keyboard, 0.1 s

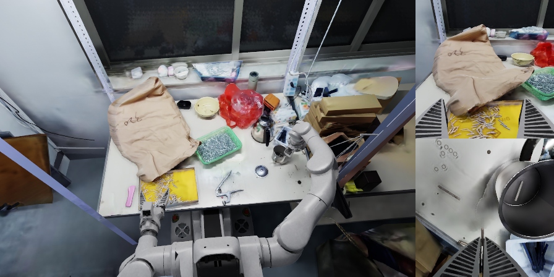R 487 1316 802, 24 93 26, -76 2 65, 3. L -289 1157 479, -8 37 92, 100 1 8, 119. Camera 1378, -2 83 56, 100 3 0

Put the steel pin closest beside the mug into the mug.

R> a11 r15 s7 k1 j1 x3
